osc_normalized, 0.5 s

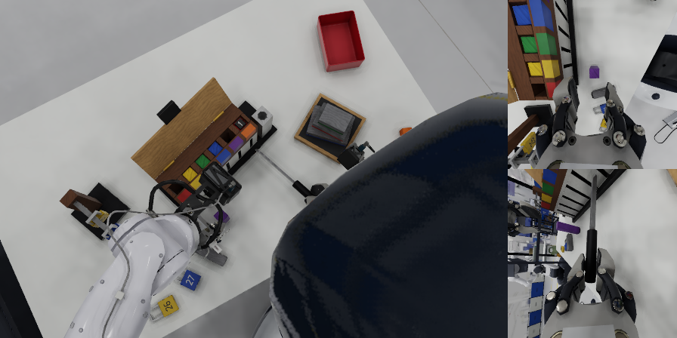R 298 -98 52, 59 72 -37, 14 -54 -83, 18. L 371 97 134, 10 -40 -91, -97 -24 0, 45. Camera 260 71 1023, 16 -10 -98, -54 -84 0

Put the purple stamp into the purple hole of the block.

[0.000, 0.000, 0.000, 0.000, 0.000, 0.000, 1.00, -0.037, 0.018, -0.039, 0.000, 0.000, 0.000, 0.14]
